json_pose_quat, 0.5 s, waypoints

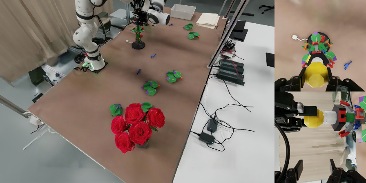R 211 -129 366, -96 19 -18, 18 -3 -98, 59. L 184 -21 368, 4 -2 -100, 97 26 3, 45. Camera 859 -1159 866, -32 51 -80, 86 50 -3
{"right": {"position": [0.211, -0.129, 0.366], "rotation": [0.496, -0.593, -0.489, 0.404], "gripper": 0.059}, "left": {"position": [0.184, -0.021, 0.368], "rotation": [0.023, 0.609, 0.793, 0.002], "gripper": 0.045}}

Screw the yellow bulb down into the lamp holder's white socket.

{"right": {"position": [0.211, -0.128, 0.366], "rotation": [0.496, -0.593, -0.488, 0.407], "gripper": 0.060}, "left": {"position": [0.183, -0.020, 0.367], "rotation": [0.019, 0.691, 0.723, -0.004], "gripper": 0.004}}
